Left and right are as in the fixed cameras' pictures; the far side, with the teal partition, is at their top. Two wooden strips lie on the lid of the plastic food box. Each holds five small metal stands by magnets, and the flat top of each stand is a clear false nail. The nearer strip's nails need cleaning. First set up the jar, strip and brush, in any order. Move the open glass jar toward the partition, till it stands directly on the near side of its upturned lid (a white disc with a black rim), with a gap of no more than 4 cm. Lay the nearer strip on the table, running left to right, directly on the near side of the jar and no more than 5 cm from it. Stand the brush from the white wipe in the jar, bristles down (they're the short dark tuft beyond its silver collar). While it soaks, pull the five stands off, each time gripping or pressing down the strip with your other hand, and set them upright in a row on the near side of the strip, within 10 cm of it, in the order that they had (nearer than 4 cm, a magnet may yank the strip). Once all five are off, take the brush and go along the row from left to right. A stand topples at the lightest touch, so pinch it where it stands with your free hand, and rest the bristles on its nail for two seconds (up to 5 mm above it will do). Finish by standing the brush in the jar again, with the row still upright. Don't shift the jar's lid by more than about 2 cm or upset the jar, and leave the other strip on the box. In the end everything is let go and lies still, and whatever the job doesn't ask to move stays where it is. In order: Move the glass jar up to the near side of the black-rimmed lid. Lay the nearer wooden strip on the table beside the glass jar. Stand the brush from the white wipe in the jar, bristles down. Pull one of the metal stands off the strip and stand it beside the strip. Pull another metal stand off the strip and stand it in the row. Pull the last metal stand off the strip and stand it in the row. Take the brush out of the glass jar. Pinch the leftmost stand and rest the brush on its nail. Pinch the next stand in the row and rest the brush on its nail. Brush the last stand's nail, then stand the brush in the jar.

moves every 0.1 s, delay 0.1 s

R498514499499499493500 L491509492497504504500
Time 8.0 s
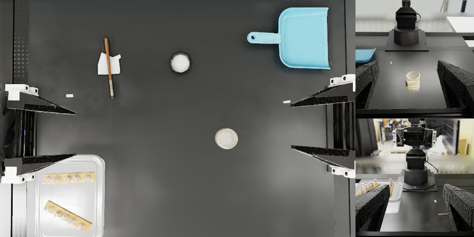C588 R541618246401488498498501600059 L457624242600497500500499400059

R496528497498499486500 L482518483495507509500
R494535497498499482500 L476523477495510512495
R494537496498499481500 L475525474495511513495
R495527497499499485500 L480520480495509510500
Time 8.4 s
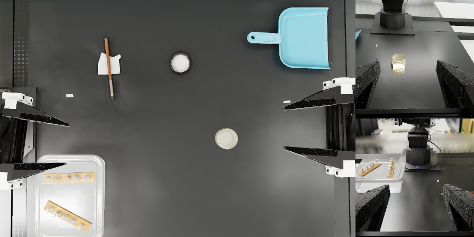C588 R540628245400506497497503600059 L450631236599509490491491401055

R495525497499499485500 L480520480496509511500
R494526497499499483500 L478522479496510513500
R494518497499499487500 L482518482497508511500
R494518497499499487500 L481518481498509511494
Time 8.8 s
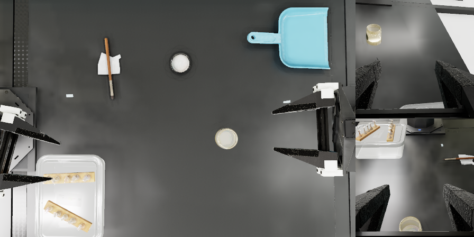C588 R539639244404526496496504600059 L443638229595521478482483403055

R494521496498499484500 L479521479500510514494
R495514497499500488500 L484516484501508510500
R494515497499500488500 L483515484502509510500
R493520497499500485500 L481516483503509513500
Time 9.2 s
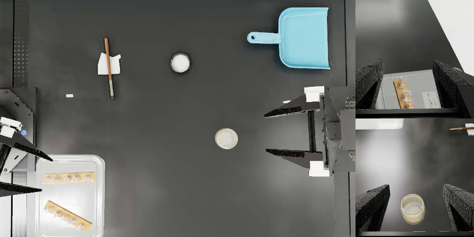C588 R538647243409541495496505600059 L438644223589533469476478406049

R493524497500500481500 L479519480505511516495
R493525497500500480500 L479516479507512515495
R493525497500500480500 L481515481510511515500
R492524496500501480500 L482514482512510515500
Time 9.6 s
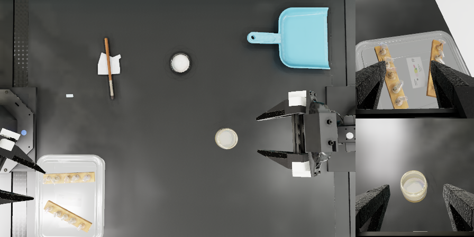C588 R537659241424565495497504600059 L429653216574554460468476408045

R493524497501501480500 L483513484514509513500
R493522497501500481500 L485511485514509512500
R494512498501500488500 L491505490510506507500
R494509498501501491500 L494503492509504505495
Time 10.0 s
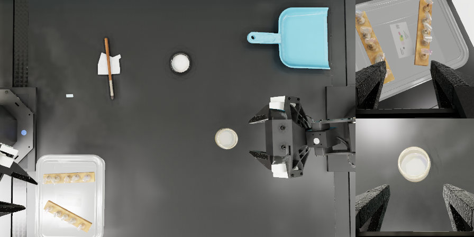C588 R536669240441580496498503600059 L424658211561570462462483409045

R493509497501501491500 L494503492510504505495
R493508498501501491500 L493503491510505504500
R494505499500501493500 L495501493508503503500
R494499499 L496500493507503502500
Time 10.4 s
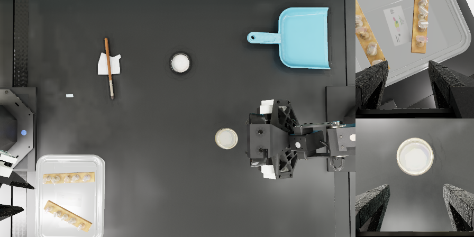C588 R535675239453588498499502600059 L421661209553579469460491409040

R495495500 L497500494507503501500
R495493500 L497500494507503501500
R495493500 L497500494507503501500
R495493500 L497500493507503501500
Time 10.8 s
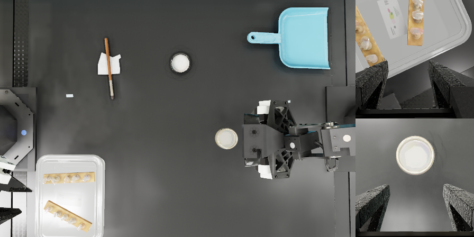C588 R535676239455589498500502600059 L419663207549583474457497410040

R495493500 L498499494505502501500
R496494500 L500497495
R498496500 L502495497
R499497500 L502496497
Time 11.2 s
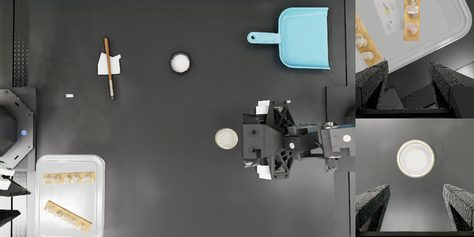C588 R534674239454589498500502600059 L418664206547585477456501410040

R499498500 L501496498
L501495498
L502496498
L501498498
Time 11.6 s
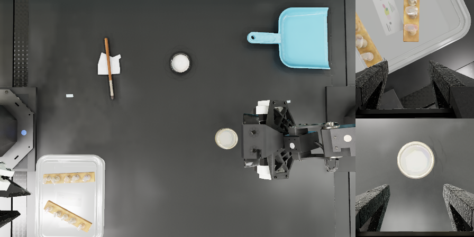C588 R534674239453588498500502600059 L418663206548585477456501410040

hold
hold
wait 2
R493509500 L508510494
R487516500 L515519489500502500500
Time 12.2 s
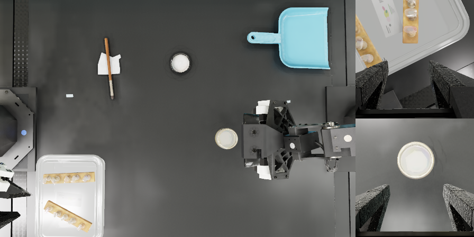C588 R533674239453588498500502600059 L419663205548585477455501411040

R488514500 L513517493
R490516501 L511520498
R491517502 L509522498
R492515502 L508520500
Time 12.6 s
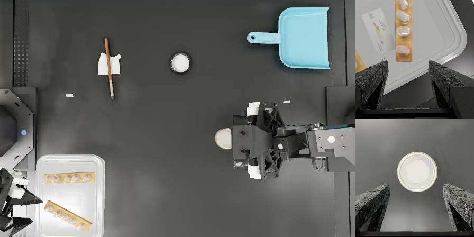C588 R529680238453588498499502600059 L424668201548584475454500411040

R493514502 L506517502
R493513502 L504514502
R494513502 L503513503
R495510503 L502511504
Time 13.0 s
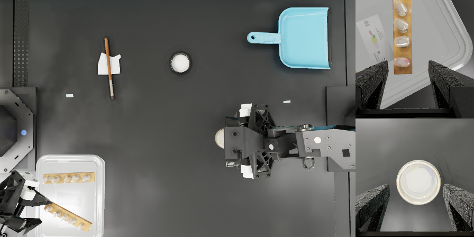C588 R527684238453588498499502600059 L426672200548584475453501412040

R496509503 L501509505
R496509503 L500508506
R496509503 L499509507
R497510504 L499509506
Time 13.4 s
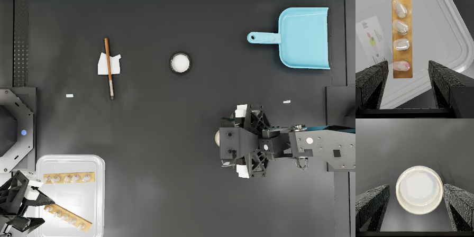C588 R525687238453588498499502600059 L426674200548584475453501412040

R497507504 L500507506
R499505504 L500505506
R500503504 L499505506
R500502504 L499505506
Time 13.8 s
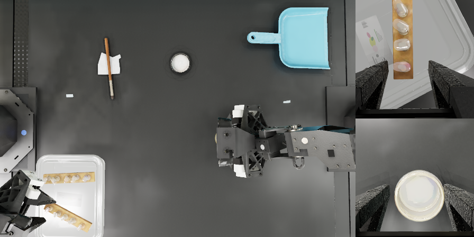C588 R524688238453588498499502600059 L427675200548584475453501412040

R501502504 L499504506
R501502504 L499503504
R501502502 L499502503
R501502501
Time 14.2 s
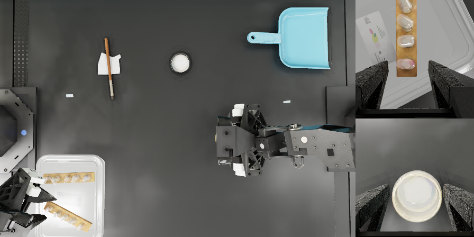C588 R524688239453588498500502600059 L426676201548585476454501411040

R501502501
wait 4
L500501500
L500502500
L500503500
L500500500
hold
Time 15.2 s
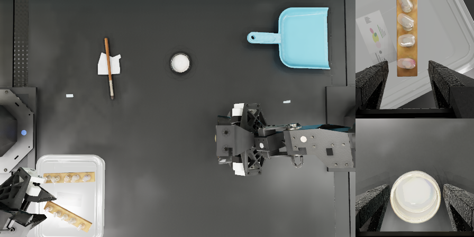C588 R524688239453588498500502600059 L426676201548584476454501411040

hold
hold
R501500500500500500477 L500500500500500500460
R501500500500499500477 L500500499500500500460
R498491503500500500488 L501488499500500500475
